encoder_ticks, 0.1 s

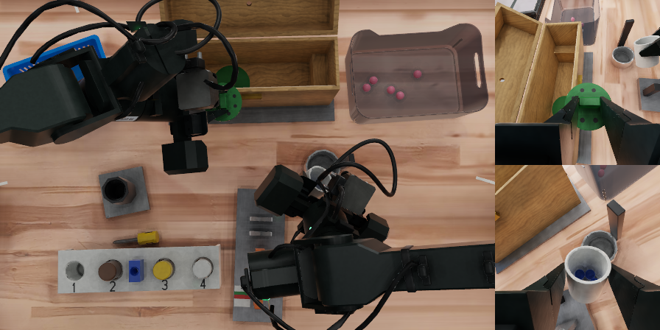R joints 8 114 80 -58 37 131, 55 -96 75, 61 3 -79, -41 -85 -34, 42. L joints 25 96 67 -19 10 18, 164 41 145, 13 -67 -73, -99 -9 -10, 22. Camera 2 1 858, 11 0 -99, 0 -100 0
2135,3347,2955,1388,2466,3534,42,2331,3140,2812,1834,2159,2257,22

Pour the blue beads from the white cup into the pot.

2123,3353,2962,1393,2445,3549,0,2331,3140,2812,1834,2159,2257,0
